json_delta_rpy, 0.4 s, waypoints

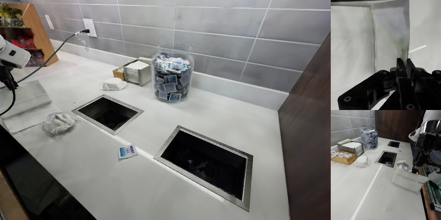R 294 199 140, 1 57 -82, 4 82 57, 9. Camera 236 -565 400, 67 43 -61, 56 -83 3

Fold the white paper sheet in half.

{"arm": {"position": {"x": 5.0, "y": -71.4, "z": -30.1}, "rotation": {"roll": 5.5, "pitch": -1.5, "yaw": -0.8}, "grip": 0.00}}
